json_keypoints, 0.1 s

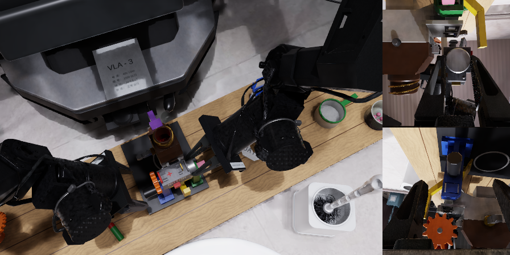R 268 -50 246, 8 50 -86, -98 -10 -16, 66. L 275 65 287, 9 -76 -65, 100 8 5, 24. Camera 427 4 912, -33 12 -94, 34 94 0
{"right": {"points": [258.0, -110.1, 349.5, 310.1, -45.8, 252.6, 226.1, -54.7, 239.3]}, "left": {"points": [264.0, 156.3, 364.5, 296.9, 67.2, 288.1, 253.5, 63.6, 286.0]}}

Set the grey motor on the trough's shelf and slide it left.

{"right": {"points": [259.2, -110.2, 343.7, 313.9, -45.4, 248.5, 229.0, -53.5, 233.5]}, "left": {"points": [263.8, 158.7, 358.4, 284.6, 69.1, 280.7, 264.6, 67.5, 279.8]}}
